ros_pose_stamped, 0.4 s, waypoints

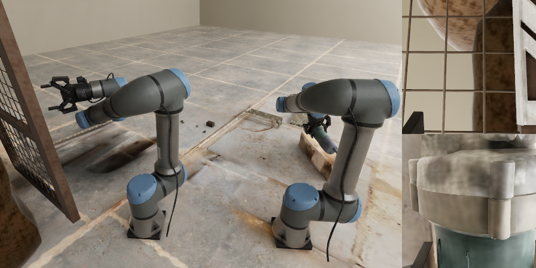R 521 -545 194, 13 -39 -91, 12 -91 40, 71. L 150 698 524, -54 84 0, -1 -1 -100, 87. Camera -706 17 900, 86 6 -51, 8 -100 0
right_pose: {position: {x: 0.5214, y: -0.5450, z: 0.1941}, orientation: {x: 0.975, y: 0.074, z: 0.050, w: 0.203}}
right_gripper: {position: 0.0712}
left_pose: {position: {x: 0.1500, y: 0.6979, z: 0.5236}, orientation: {x: -0.681, y: -0.194, z: 0.200, w: 0.677}}
left_gripper: {position: 0.0867}

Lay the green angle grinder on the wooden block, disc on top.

right_pose: {position: {x: 0.5530, y: -0.5935, z: 0.1786}, orientation: {x: 0.935, y: 0.075, z: 0.057, w: 0.343}}
right_gripper: {position: 0.0310}
left_pose: {position: {x: 0.1501, y: 0.6979, z: 0.5235}, orientation: {x: -0.681, y: -0.194, z: 0.200, w: 0.677}}
left_gripper: {position: 0.0872}
